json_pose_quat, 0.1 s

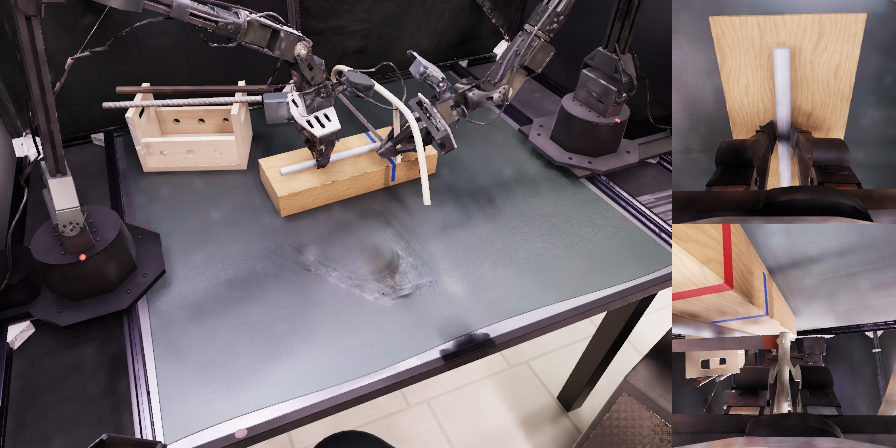R 32 -34 93, 12 91 -40, -98 17 8, 1. L 90 65 63, 0 -14 -99, 100 2 0, 13. Camera -619 305 596, 68 -26 -68, -36 -93 -1
{"right": {"position": [0.032, -0.034, 0.093], "rotation": [0.395, -0.521, 0.654, 0.380], "gripper": 0.001}, "left": {"position": [0.090, 0.065, 0.063], "rotation": [0.050, 0.699, 0.711, -0.048], "gripper": 0.013}}

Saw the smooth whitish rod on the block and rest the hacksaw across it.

{"right": {"position": [-0.026, -0.033, 0.095], "rotation": [0.398, -0.516, 0.652, 0.389], "gripper": 0.000}, "left": {"position": [0.092, 0.062, 0.062], "rotation": [0.052, 0.696, 0.714, -0.052], "gripper": 0.000}}
